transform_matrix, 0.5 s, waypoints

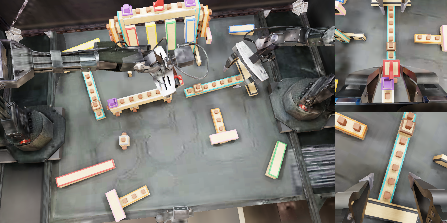R 119 -237 58, -9 47 -88, 89 43 14, 63. L 92 -36 143, 9 -55 -83, -99 -16 -1, 30. Camera -273 25 910, 32 -2 -95, -11 -99 -1
right matrix: -0.446 0.891 -0.088 0.119 0.771 0.432 0.469 -0.237 0.456 0.142 -0.879 0.058; gripper: 0.063
left matrix: 0.128 -0.987 0.093 0.092 -0.821 -0.159 -0.549 -0.036 0.557 -0.006 -0.830 0.143; gripper: 0.030

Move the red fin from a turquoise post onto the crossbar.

right matrix: -0.938 0.342 -0.065 0.108 0.277 0.847 0.454 -0.213 0.210 0.408 -0.889 0.107; gripper: 0.064
left matrix: 0.140 -0.986 0.086 0.081 -0.846 -0.164 -0.508 0.086 0.515 -0.002 -0.857 0.125; gripper: 0.000
